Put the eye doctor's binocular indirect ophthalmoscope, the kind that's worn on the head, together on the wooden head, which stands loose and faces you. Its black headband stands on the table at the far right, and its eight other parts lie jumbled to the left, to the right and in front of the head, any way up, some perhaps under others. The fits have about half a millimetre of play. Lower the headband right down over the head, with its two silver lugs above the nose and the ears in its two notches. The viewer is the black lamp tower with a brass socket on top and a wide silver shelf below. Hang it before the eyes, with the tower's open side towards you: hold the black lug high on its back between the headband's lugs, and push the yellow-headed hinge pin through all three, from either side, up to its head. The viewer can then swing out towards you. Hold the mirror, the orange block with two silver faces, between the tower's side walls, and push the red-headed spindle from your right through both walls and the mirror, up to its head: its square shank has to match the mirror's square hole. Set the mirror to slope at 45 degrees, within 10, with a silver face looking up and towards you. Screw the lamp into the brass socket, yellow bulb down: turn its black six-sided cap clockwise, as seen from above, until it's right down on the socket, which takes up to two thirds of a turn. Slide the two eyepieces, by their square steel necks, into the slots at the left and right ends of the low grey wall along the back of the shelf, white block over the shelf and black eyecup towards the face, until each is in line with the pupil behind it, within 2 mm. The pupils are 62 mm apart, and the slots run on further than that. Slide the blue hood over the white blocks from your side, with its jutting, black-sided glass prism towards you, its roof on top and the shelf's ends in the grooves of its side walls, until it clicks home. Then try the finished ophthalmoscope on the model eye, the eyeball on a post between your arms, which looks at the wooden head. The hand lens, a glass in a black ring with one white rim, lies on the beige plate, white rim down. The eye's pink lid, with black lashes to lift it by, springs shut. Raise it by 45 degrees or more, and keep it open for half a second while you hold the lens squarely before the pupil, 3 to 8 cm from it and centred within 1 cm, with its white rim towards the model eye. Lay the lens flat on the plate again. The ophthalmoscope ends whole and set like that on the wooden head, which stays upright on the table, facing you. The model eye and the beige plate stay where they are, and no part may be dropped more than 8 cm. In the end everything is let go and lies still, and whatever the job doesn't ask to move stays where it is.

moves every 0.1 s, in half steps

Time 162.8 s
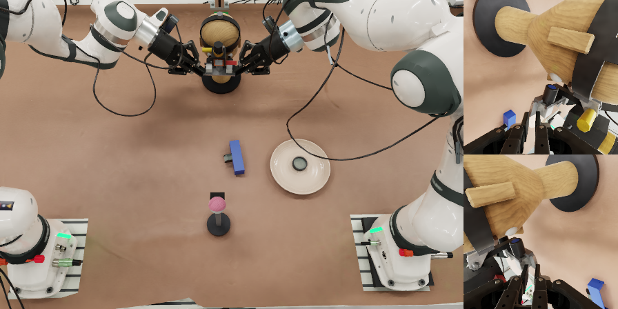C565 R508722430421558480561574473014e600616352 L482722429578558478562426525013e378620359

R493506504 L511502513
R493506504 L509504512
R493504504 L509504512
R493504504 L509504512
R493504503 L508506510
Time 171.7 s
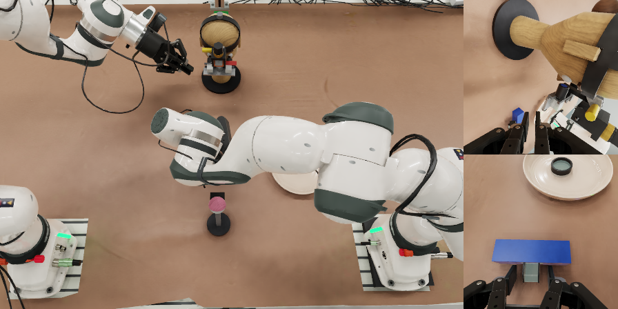C565 R504762371550586509517501401049e559639315 L473722431578558477562426525013e374619359

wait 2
R498502501
R498502501
R498502501
R498502501
R498502501
R498502501
R498502501
R498502501500500500460
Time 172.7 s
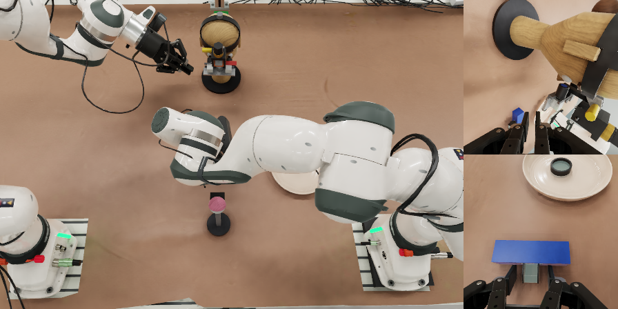C565 R504762371549586509517501401048e559638315 L473722431578558477562426525013e374619359

R498502501500500500460
R498502501500500500460
R498502501500500500471
R498502501500500500476
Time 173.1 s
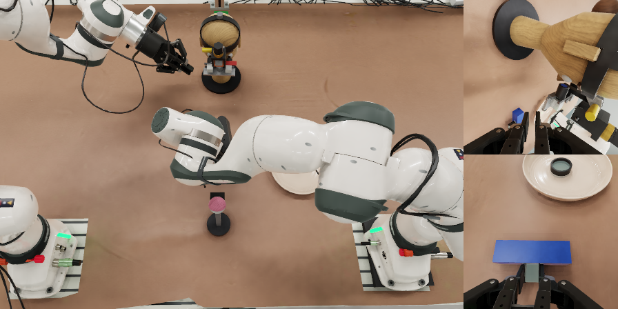C565 R504762371549586509517501401024e559638315 L473722431578558477562426525013e374619358

R498502501500500500476
R498502501500500500476
R498502501
R498502501
R498502501
R498502501
R498484501 L495508485506500501500
R498466501 L490516471514498501500
R498436501500498500490 L479534440528496502500
R501406502499496498490 L471546413543494502500
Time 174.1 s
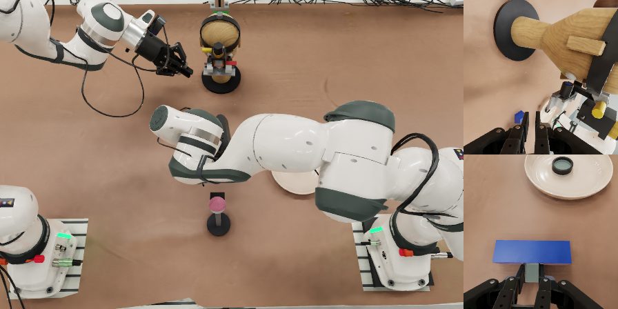C565 R502760372548587509517501401024e560637316 L472725429578559481562424519013e374617356

R506390518496478501490 L464548397544492504500
R506382536497460505490 L455546393543492508500
R509392558496440507490 L451536411535494508500
R514408565498426510490 L454526432529494507500
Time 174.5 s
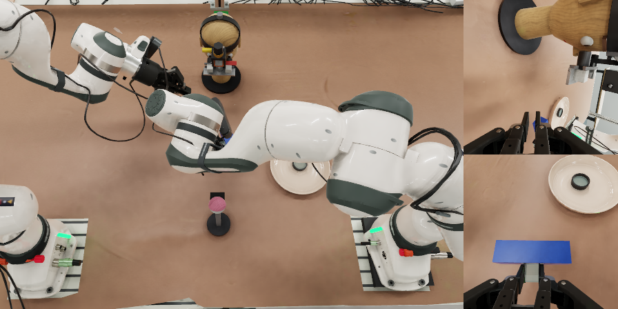C565 R498746378542590515537498407024e564631317 L470732415578562495563422506013e376610347

R515422569500416508490 L463516456521496505500
R517430568501412506490 L469512472516496504500
R518432566503410503490 L477508484510496502500
R516432565506410499490 L483504492506496501500
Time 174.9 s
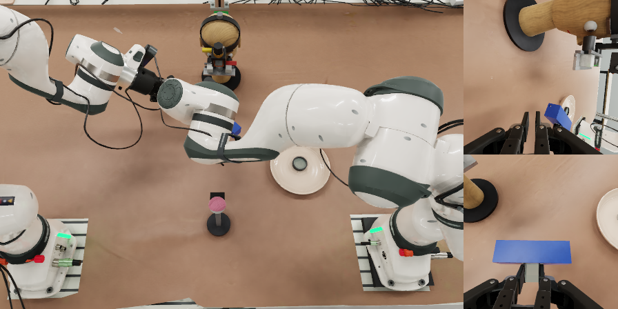C565 R495737391527591531573501432024e572622318 L467733411577564499564423501013e376607343

R514432565509410496490 L487502495504496501500
R512432564512412494490 L489502495
R511436560514416491490 L489502495
R512440554517422490490 L489502495
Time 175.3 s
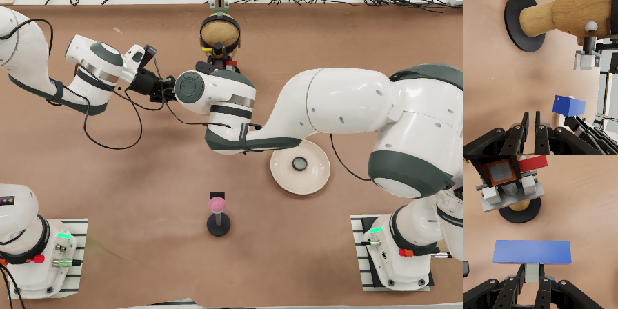C565 R493728403512588545595502470024e578616320 L467734411577564500564423501013e376607343

R513450548516436491490 L489502493
R514458544512450493490 L491500494
R517470541508466494490 L495498497
R518478539505478495490
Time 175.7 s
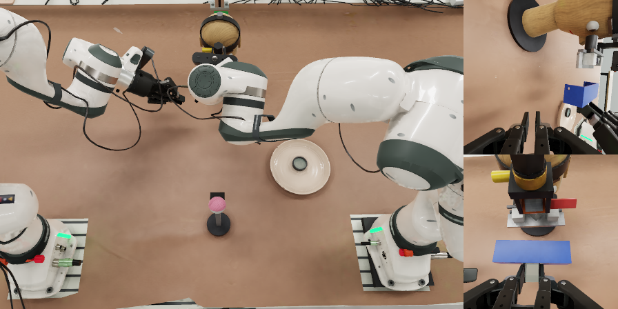C565 R493724411503586551600500493024e582614322 L466734410577564501564423501013e375606342

R518484529505486497490
R514486520505492497490
R510486509504494499490
R508488502504494499490
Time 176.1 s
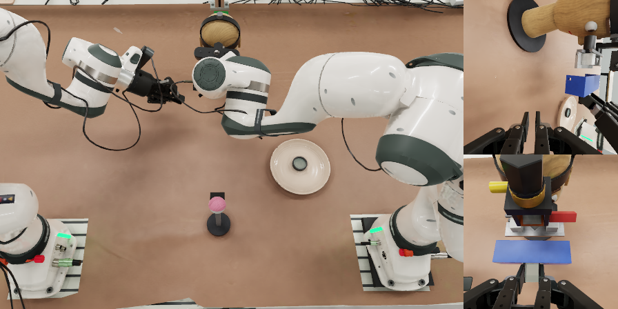C565 R494723415502586551600500495024e582614323 L465733410577564501564423501013e375606342

R506488499504494499490
R509488498505494497490
R509488498505496497490
R509488498505496497490
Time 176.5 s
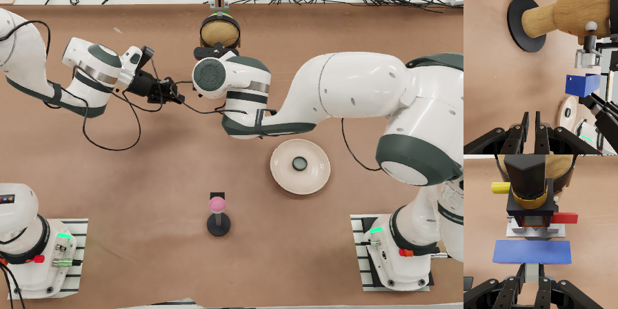C565 R494723415502585552600500496024e582614323 L465733410577564501564423501013e375606342

R509490496
R509490496
R510494494
R508496492
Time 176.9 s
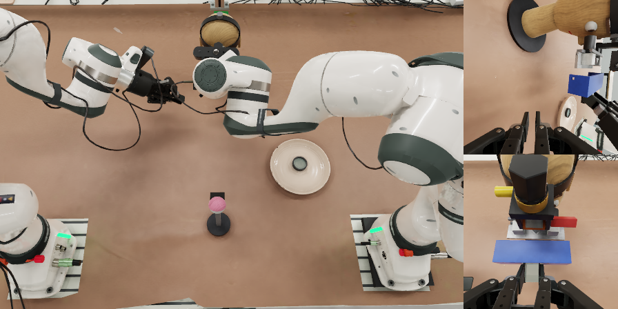C565 R494722415502585553600499499024e583613323 L465733410577564501564423501013e375606342

R506498493
R503500495
hold
hold
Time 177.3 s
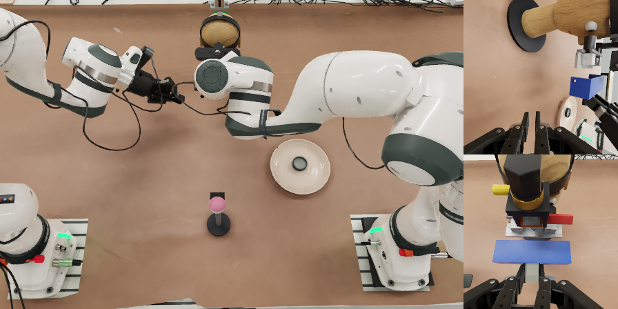C565 R495722414502585553600499498024e584612323 L465733410577564501564423501013e375606342

hold
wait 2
R498500510
R498498516500502502490
R497500520
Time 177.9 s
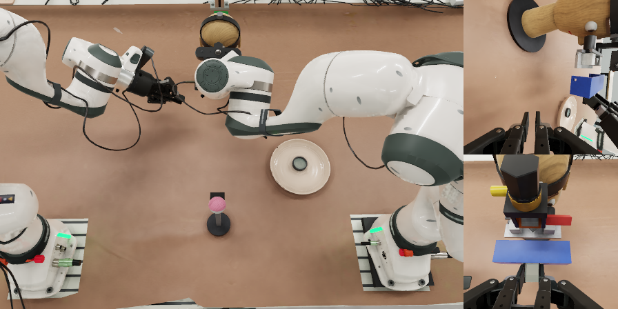C565 R496721415502585553600499497024e584612323 L465733410577564501564423501013e375606342

R495500521
R494500517
R491502514
R489502512
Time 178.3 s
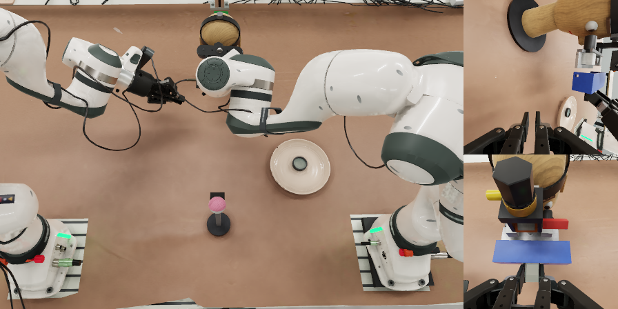C565 R496721416503585553600499496024e584612323 L466734410577564501564423501013e375606342

R488502509
R488502509
R488502509
R488502509
R488504507
R489506504
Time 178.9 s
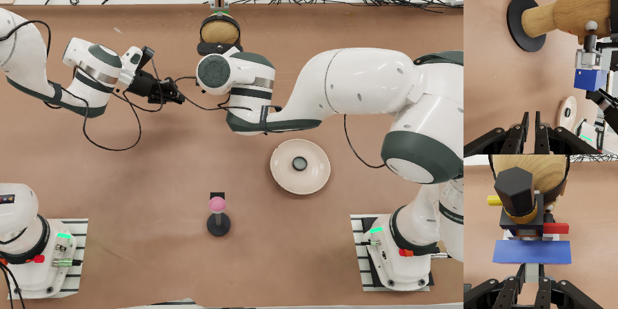C565 R496720418502584554600500496024e584612323 L466734410577564501564423501013e375606342

R492510500
R492510498
R497508497
R499504498
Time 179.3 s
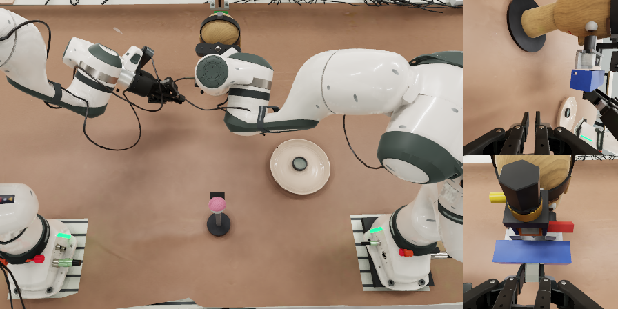C565 R495722418502585553600500497024e583613324 L466734410577564501564423501013e375606342

hold
hold
R502496500
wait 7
R502498500
R501498502
R503498505
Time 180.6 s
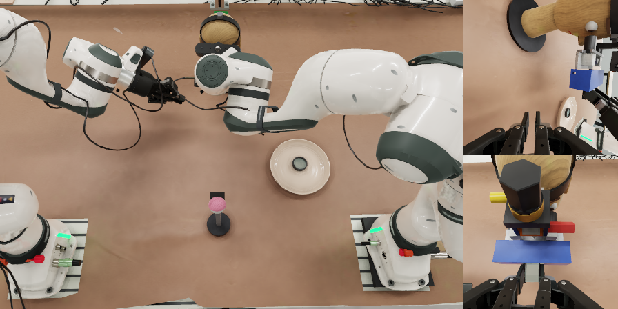C565 R495722418502585553600500497024e582614324 L466734410577564501564423501013e375606342

R501496504
R501496504
R501498506
R501498506
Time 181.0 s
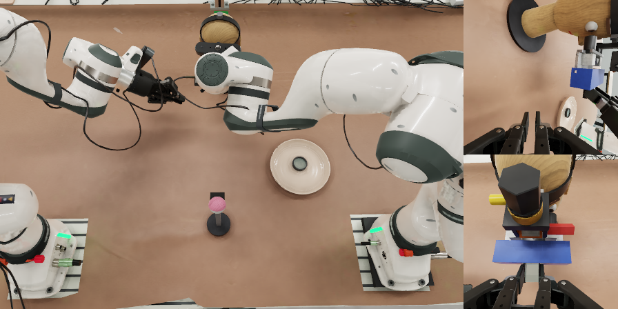C565 R495722418502585553600500497024e582614324 L466734410577564501564423501013e375606342

R500498508
R502498511
R502498511
R502498511
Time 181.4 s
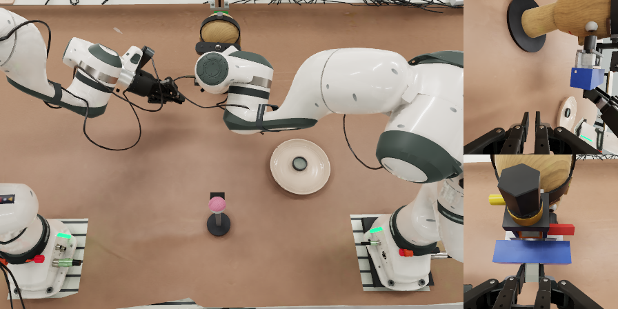C565 R495722418502585552600500497024e582614324 L466734410577564501564423501013e375606342

R500498510
R500498510
R500498510
R500498510
R500500508
R500500508
hold
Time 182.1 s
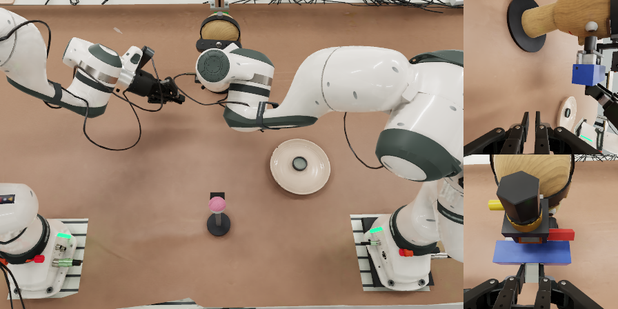C565 R495721420501585553600500497024e583614325 L466734410577564501564423501013e375606342

R499504496
R499504496
R499504496
R499504496
R499504496
R499504496
R499504496
R499502496
R499502494
R500502498502500499490
R501500502
R501500506504500499490
R502498509506500499490
R502498509506500499519
R502498509506500499519
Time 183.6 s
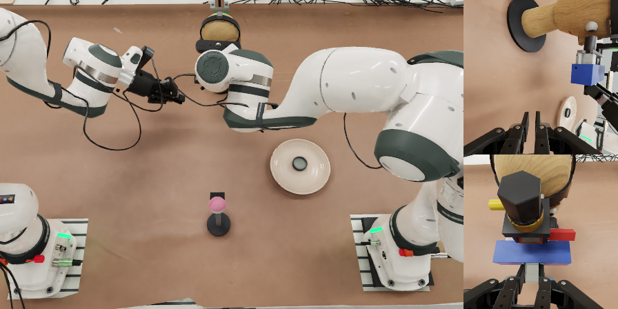C565 R495721420502585553600500497029e582614325 L466734410577564501564423501013e375606342

R502498509504500499519
R502496509504500499510
R502494509
R500492508
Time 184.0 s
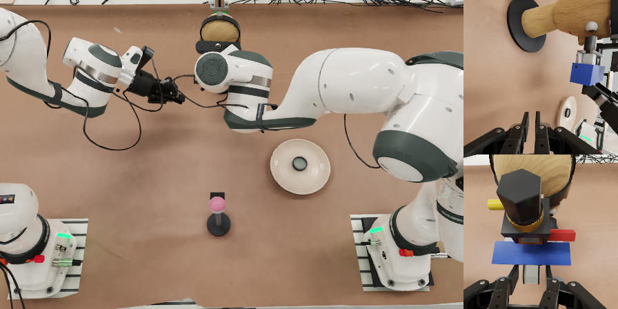C565 R495722421502584554600499497043e582614325 L466734410577564501564423501013e375606342

R501494506
R501496504
hold
hold
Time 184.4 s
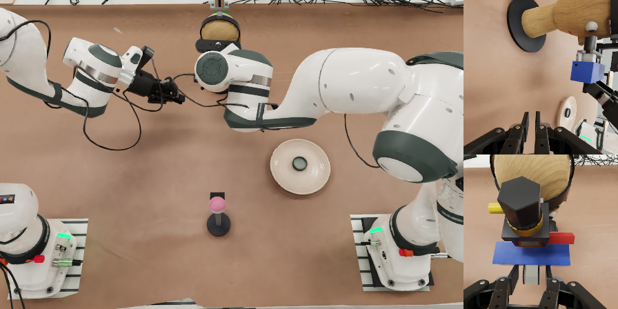C565 R495721421502584555600499497043e582614324 L466734410577564501564423501013e375606342

hold
R500512498496498501500
R499522496494498501500
R500526500492498500500
R501526506492498500500
R502520511492498500500
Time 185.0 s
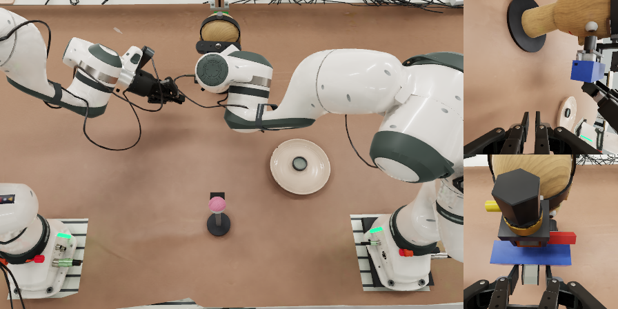C565 R495723422502583555600499497043e581615325 L466734410577564501564423501013e375606342

R499514514492498500500
R497510514491498502500
R495508513491498502500
R494508509489498502500
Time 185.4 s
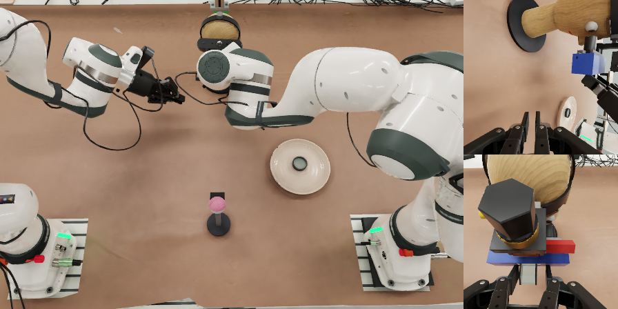C565 R496723425502583555600499497043e580616326 L466734410577564501564423501013e375606342

R492510506489498502500
R493510504489498502500
R493510503491498502500
R493510503492498500500
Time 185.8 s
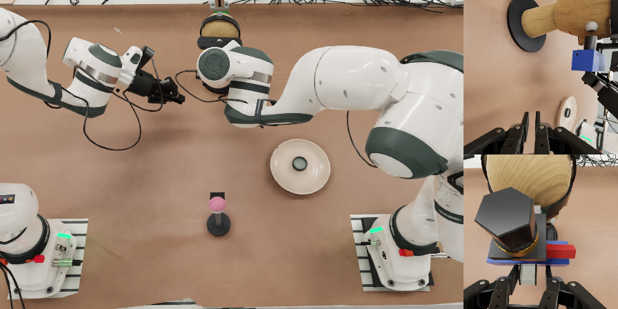C565 R496723426502583555600499497043e580616327 L466734410577564501564423501013e375606342

R493510503492498500500
R493510503492498500500
R494510501491498502500
R496508501491500502500
R496508501491500502500
R496508493492498500500
R496506483
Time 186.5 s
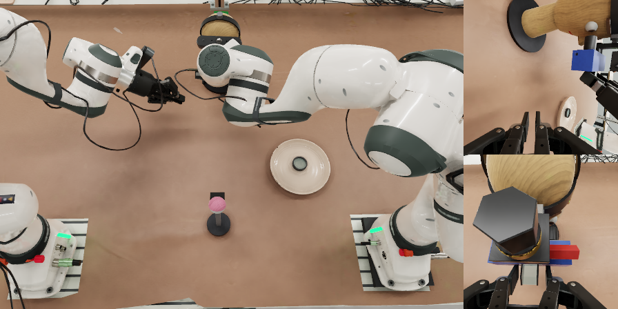C565 R495724426501585553600500498043e580616327 L466734410577564501564423501013e375606342

R499504477
R499504471
R500502473
R503502476
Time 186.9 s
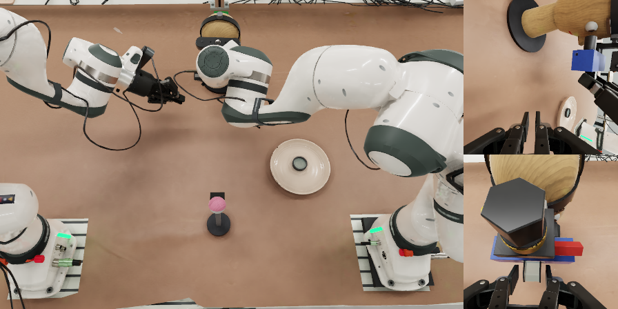C565 R494724425501585552600500499043e580616328 L466734410577564501564423501013e375606342

R505500481
R506500481
R506500481
R506500481
R506500481
R508500483
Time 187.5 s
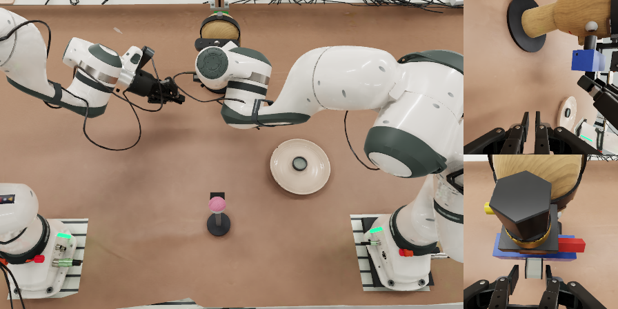C565 R494725424501585552600499499043e580616327 L466734410577564501564423501013e375606342

R509500488
R510496492
R509494496
R508492500
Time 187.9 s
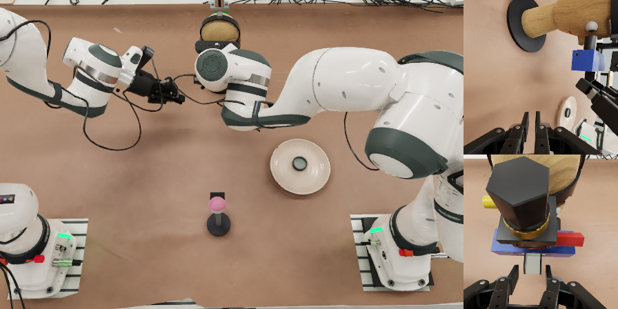C565 R495725423502586552600499499043e580616327 L466734410577564501564423501013e375606342

R506494499
R504496499
hold
hold
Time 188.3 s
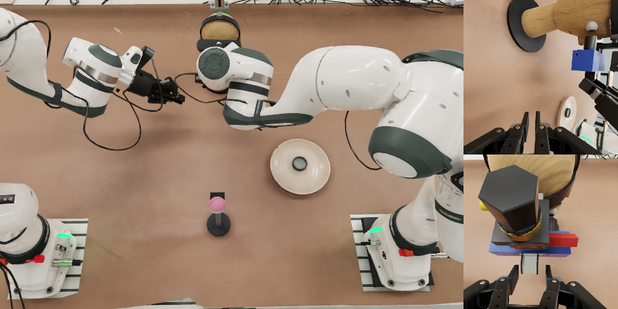C565 R496724423502586551600499498043e581615327 L466734410577564501564423501013e375606342

hold
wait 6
R497486493
R497474485
R485458476
